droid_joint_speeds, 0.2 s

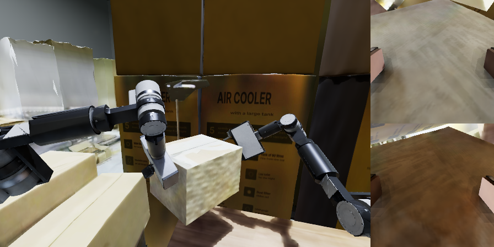R joints -14 88 89 -40 51 89 50, 851 -155 319, 31 76 -57, -47 -40 -79, 74. L joints -26 96 -5 -71 107 -94 -18, 649 85 320, 66 5 -75, 62 53 58, 74. Torso joints 492. Base. Camera 111 0 623, 97 1 -23, 1 -100 0

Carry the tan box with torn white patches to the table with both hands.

[0.00, 0.00, 0.00, 0.00, 0.00, 0.00, 0.00, 0.00, 0.00, 0.00, 0.00, 0.00, 0.00, 0.00, 0.00, 0.00, 0.000, -0.012, -0.020, -0.11]
